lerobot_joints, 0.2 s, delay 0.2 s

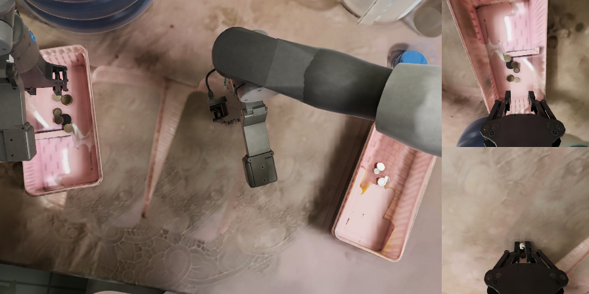R joints 91 13 -118 -86 -22 -37 54, 374 -25 11, 0 0 -100, -43 90 -1, 10. L joints -106 62 125 -109 13 -32 -66, 348 276 75, 0 1 -100, -19 98 1, 32. Camera 145 25 847, 20 -4 -98, 16 -98 8
{"right_j1.pos": 90.6, "right_j2.pos": 12.9, "right_j3.pos": -118.0, "right_j4.pos": -86.4, "right_j5.pos": -21.7, "right_j6.pos": -36.6, "right_j7.pos": 53.8, "right_grip.pos": 13, "left_j1.pos": -105.9, "left_j2.pos": 62.0, "left_j3.pos": 125.0, "left_j4.pos": -109.1, "left_j5.pos": 13.3, "left_j6.pos": -31.9, "left_j7.pos": -65.6, "left_grip.pos": 44}

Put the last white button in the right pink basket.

{"right_j1.pos": 96.7, "right_j2.pos": 14.7, "right_j3.pos": -115.9, "right_j4.pos": -90.4, "right_j5.pos": -14.8, "right_j6.pos": -38.1, "right_j7.pos": 58.0, "right_grip.pos": 7, "left_j1.pos": -107.6, "left_j2.pos": 54.4, "left_j3.pos": 122.3, "left_j4.pos": -109.9, "left_j5.pos": 5.8, "left_j6.pos": -25.6, "left_j7.pos": -68.8, "left_grip.pos": 46}
